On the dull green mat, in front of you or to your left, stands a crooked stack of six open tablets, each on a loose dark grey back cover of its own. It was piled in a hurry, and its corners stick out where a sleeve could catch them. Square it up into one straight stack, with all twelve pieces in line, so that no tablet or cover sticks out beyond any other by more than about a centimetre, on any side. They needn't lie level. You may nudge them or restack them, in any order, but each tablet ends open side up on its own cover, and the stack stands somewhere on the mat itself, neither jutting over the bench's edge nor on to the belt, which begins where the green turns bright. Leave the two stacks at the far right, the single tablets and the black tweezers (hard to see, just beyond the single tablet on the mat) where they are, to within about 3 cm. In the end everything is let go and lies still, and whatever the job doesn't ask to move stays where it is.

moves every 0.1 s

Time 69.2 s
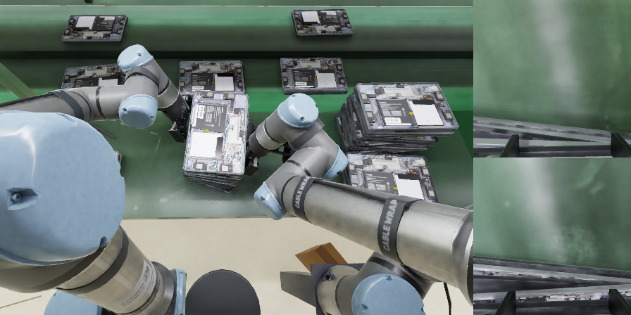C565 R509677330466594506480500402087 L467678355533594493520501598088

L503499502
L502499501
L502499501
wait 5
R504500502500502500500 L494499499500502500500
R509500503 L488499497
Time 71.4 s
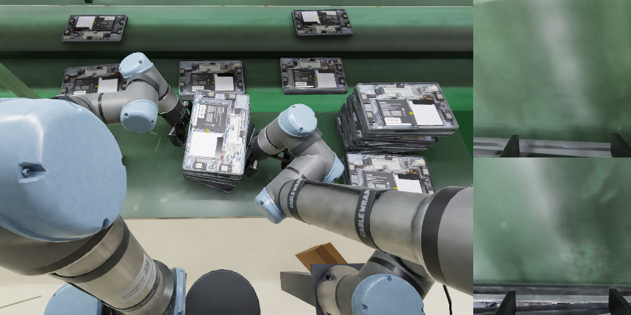C565 R511684332467594511470500405087 L466684353533594491527500596088

R494504489500503499500 L513499501500505501500
R494503488 L514499501500505500500
R494501489 L513497500500505500500
R494499491 L511496500500504500500
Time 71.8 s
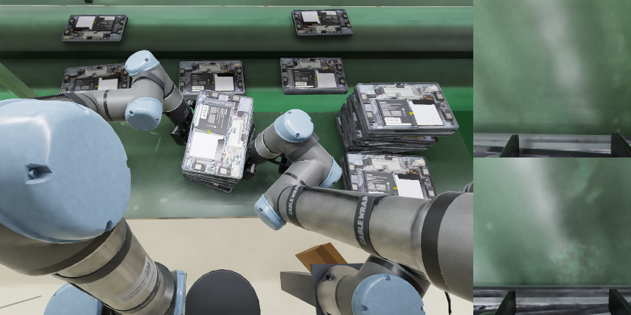C565 R509685329468594511468500405088 L469683354532594490531500595088

R496497493 L508495499
R497494496 L506494499
R498492498 L504493498
R499490499 L502492498
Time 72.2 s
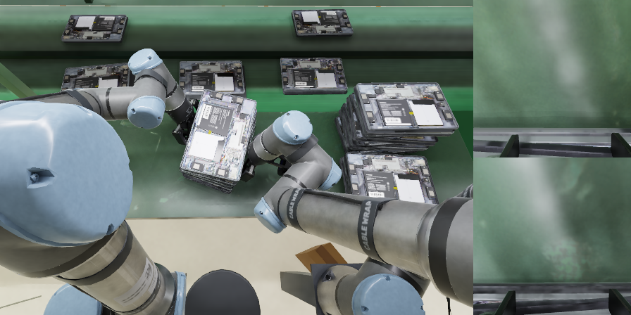C565 R509684328468594511468500405087 L471683354532594489533500595088

R500485500 L501488499
R500479500500500500500 L500485500
R500476500500500499500 L499485500501500501500
R500474500 L499485500
